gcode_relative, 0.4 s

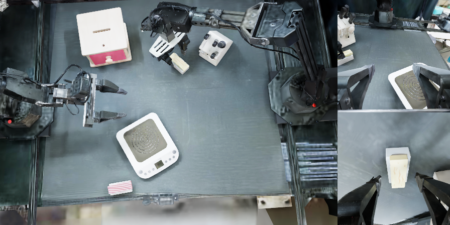R 150 -62 46, -21 -20 -96, 67 -74 1, 50. L -33 111 169, -8 -96 -29, -99 5 11, 62. Camera -255 -10 992, 22 -1 -97, -5 -100 0

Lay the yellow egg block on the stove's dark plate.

T1 G91 G1 X0.4 Y-0.3 Z-7.4 A0.0 B0.0 C0.0 S49.9
